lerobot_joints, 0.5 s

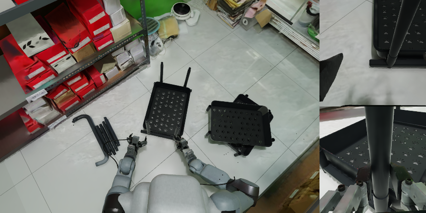R joints -48 50 -45 83 40 21 22, 454 -63 149, 81 47 -34, 50 -87 0, 24. L joints 93 -76 -29 -116 -11 30 1, 416 211 231, 80 -11 -58, -14 -99 0, 101. Camera 78 51 1573, 39 2 -92, 6 -100 1
{"right_j1.pos": -47.7, "right_j2.pos": 49.9, "right_j3.pos": -44.9, "right_j4.pos": 83.3, "right_j5.pos": 40.3, "right_j6.pos": 21.4, "right_j7.pos": 21.8, "right_grip.pos": 24, "left_j1.pos": 92.8, "left_j2.pos": -75.9, "left_j3.pos": -28.8, "left_j4.pos": -116.0, "left_j5.pos": -10.6, "left_j6.pos": 29.8, "left_j7.pos": 1.0, "left_grip.pos": 100}

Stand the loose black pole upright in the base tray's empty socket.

{"right_j1.pos": -47.9, "right_j2.pos": 50.6, "right_j3.pos": -45.0, "right_j4.pos": 82.0, "right_j5.pos": 40.1, "right_j6.pos": 21.9, "right_j7.pos": 21.5, "right_grip.pos": 45, "left_j1.pos": 92.8, "left_j2.pos": -75.9, "left_j3.pos": -28.8, "left_j4.pos": -116.0, "left_j5.pos": -10.6, "left_j6.pos": 29.8, "left_j7.pos": 1.0, "left_grip.pos": 100}
